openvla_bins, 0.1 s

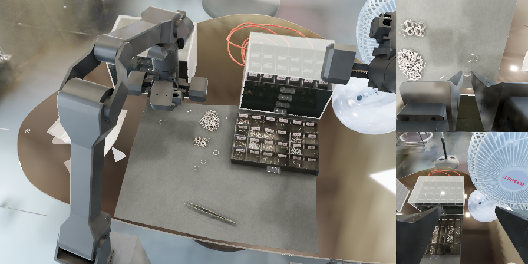R 306 -117 594, 13 -27 95, 99 14 -9, 85. L -73 -67 839, -2 59 81, -99 -10 5, 12. Camera 702, 0 -56 -83

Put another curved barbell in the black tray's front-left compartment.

128 128 128 128 128 128 252 143 138 123 128 128 129 25
